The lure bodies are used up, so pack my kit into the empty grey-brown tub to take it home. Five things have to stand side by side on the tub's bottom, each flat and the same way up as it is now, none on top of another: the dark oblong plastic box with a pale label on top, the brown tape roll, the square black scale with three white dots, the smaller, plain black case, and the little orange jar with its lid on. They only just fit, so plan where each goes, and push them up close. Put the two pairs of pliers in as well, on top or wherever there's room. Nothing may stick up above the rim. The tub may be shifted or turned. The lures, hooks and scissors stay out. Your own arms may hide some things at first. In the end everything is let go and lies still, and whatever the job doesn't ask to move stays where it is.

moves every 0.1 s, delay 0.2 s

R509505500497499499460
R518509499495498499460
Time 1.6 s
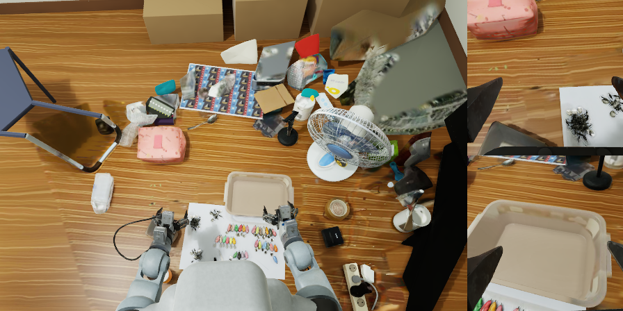C566 R546839346483558580598501521102e592780203 L439840337505559581600503491101e418782189

R540517501490496497460
R556527499485494496469e548482527
R569528503485494494481e556475536
R569530501484493494491
R568531501483493493500
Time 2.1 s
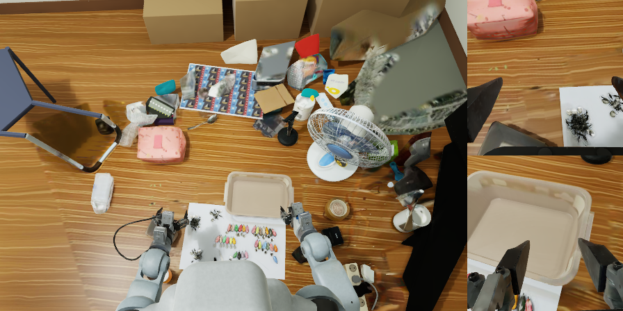C566 R565850345479574564595502530044e605774212 L439840337505559581600503491101e418782189

R570531501483493493500
R568531501483493493500e537467553
R570533500483493492500e530469555
R563529499485494492500
R555526499487495493500
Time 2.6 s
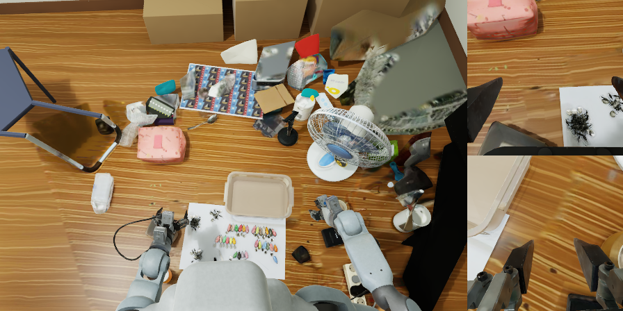C566 R597866346481592535590502543042e623762234 L439840337505559581600503491101e418782189

R537517501492497495500
R526510502495499496500
R511505500497499499500e503494512
R503502500e503494506
R503500500
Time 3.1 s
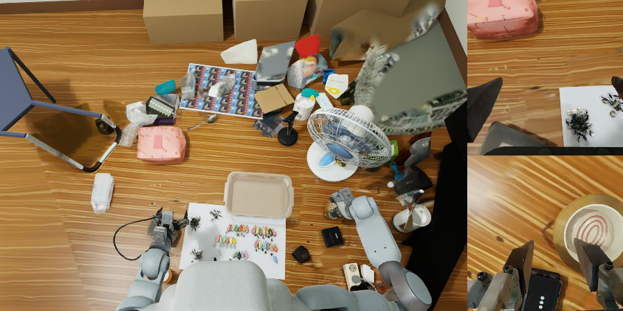C566 R614874346487597521588501548042e625758249 L439840337505559581600503491101e418782189

hold
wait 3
R503509500
R505517500
R503524499
R501526501
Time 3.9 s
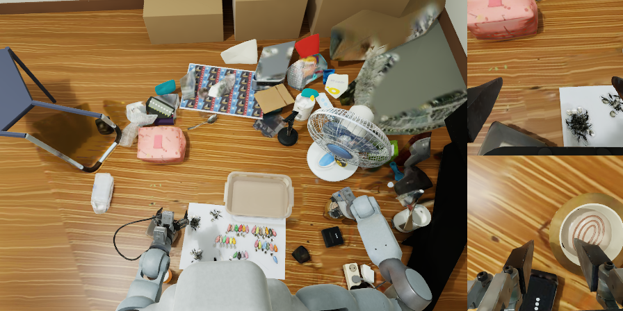C566 R616877346487597521587501548042e625758251 L439840337505559581600503491101e418782189

R500522501 Le492498502
R500518501 Le491497503
R500511501e498501507
R498507500e500498506
R501503500500500499460
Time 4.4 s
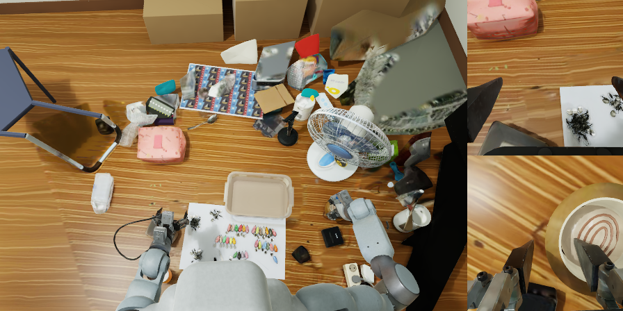C566 R615887347487597521588501548042e621763254 L439840337505559581600503491101e416782190

R501501500500500499460
R500501500500500500470
R499501500500500500485
R500500500500500500484
R499500500500500500484
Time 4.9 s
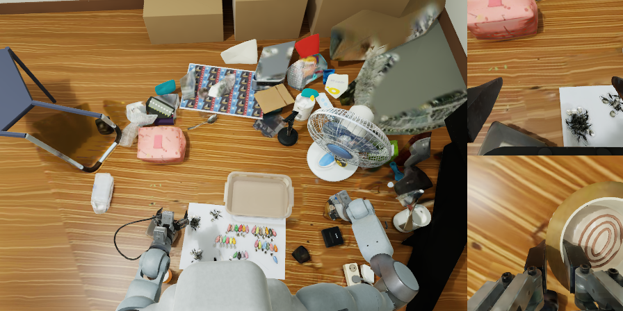C566 R616888347488597521588501548016e622762255 L439840337505559581600503491101e412780191

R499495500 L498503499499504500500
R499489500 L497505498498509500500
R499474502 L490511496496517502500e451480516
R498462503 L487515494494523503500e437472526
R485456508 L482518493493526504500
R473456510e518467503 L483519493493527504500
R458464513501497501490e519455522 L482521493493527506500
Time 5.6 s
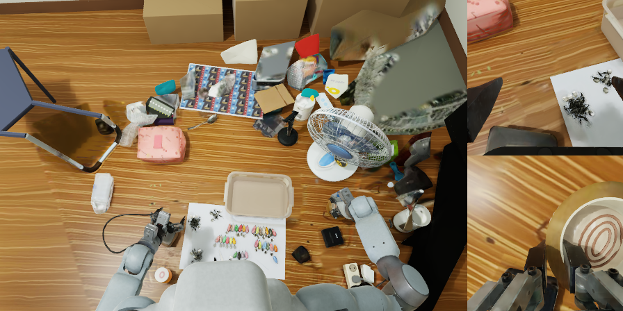C566 R614875347489597520588500547016e626754255 L437845335531565569590501457101e393772200

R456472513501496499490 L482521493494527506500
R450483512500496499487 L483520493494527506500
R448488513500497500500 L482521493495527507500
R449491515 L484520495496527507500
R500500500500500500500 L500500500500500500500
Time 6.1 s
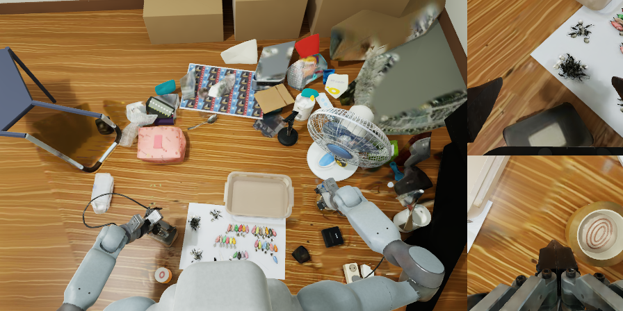C566 R591862353487597521588501548000e631740265 L431855330554575539557502418101e376762218

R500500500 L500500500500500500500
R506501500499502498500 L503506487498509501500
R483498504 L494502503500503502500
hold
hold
